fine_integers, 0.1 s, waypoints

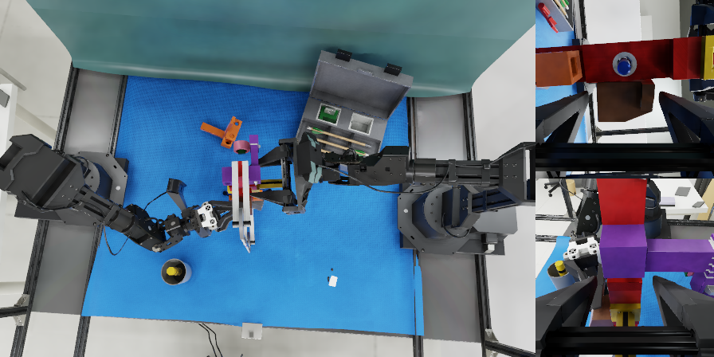R -4 13 288, -12 96 -25, 99 12 -1, 52. L -44 39 179, 43 -90 3, -6 0 100, 65. Camera -195 -21 1047, 25 1 -97, 8 -100 1
-363,1254,28796,-12926,-14574,-9905,5198,-4365,3938,17880,15284,2980,3947,6543

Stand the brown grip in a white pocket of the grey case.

-363,1254,28796,-12916,-14530,-9926,1182,-4368,3940,17883,15201,3039,3990,2574
